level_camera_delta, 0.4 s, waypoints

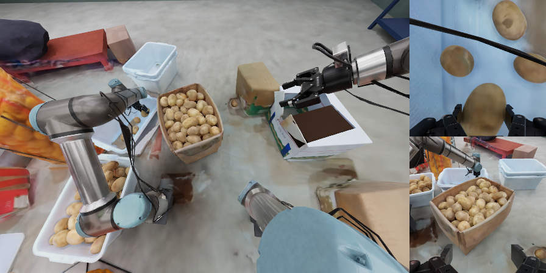R 274 342 336, -66 71 26, 36 0 93, 87. L -560 833 666, 20 98 -2, -92 20 35, 64. Camera 941, -3 89 45, 100 4 0

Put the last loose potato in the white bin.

R500500500500500500499 L500558496500500500459
